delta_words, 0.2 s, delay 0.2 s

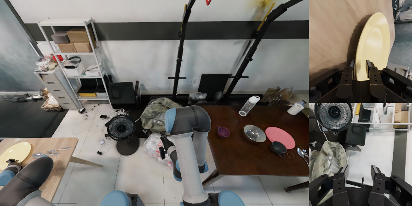R 45 874 481, -40 34 85, -14 -94 31, 45. L -1080 1017 335, -61 61 51, -46 -80 39, 22. Camera 1048, -1 72 69, 100 1 0

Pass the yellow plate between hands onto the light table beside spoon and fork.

R open 1 L right 18 up 4 near 17 tipleft 1 open 1
